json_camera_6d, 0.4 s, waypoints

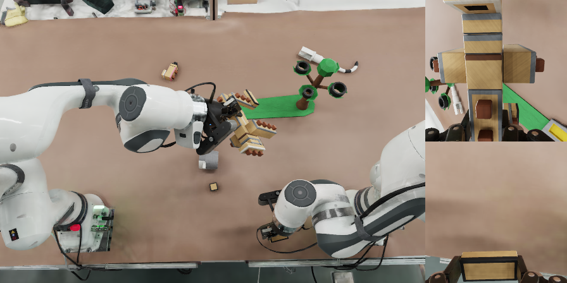R 229 327 879, 5 58 81, 98 -20 8, 63. L 62 -73 755, 60 -1 80, -64 59 49, 31. Camera 1032, -1 -35 -94
{"right": {"position": [0.229, 0.327, 0.879], "rotation": [-0.211, -0.787, 0.580, 0.976, -0.201, 0.082], "gripper": 0.063}, "left": {"position": [0.062, -0.073, 0.755], "rotation": [0.482, 0.804, -0.349, -0.640, 0.594, 0.487], "gripper": 0.031}}

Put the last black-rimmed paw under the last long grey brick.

{"right": {"position": [0.229, 0.309, 0.885], "rotation": [-0.180, -0.800, 0.572, 0.982, -0.181, 0.056], "gripper": 0.023}, "left": {"position": [0.062, -0.073, 0.755], "rotation": [0.481, 0.804, -0.349, -0.640, 0.594, 0.487], "gripper": 0.000}}
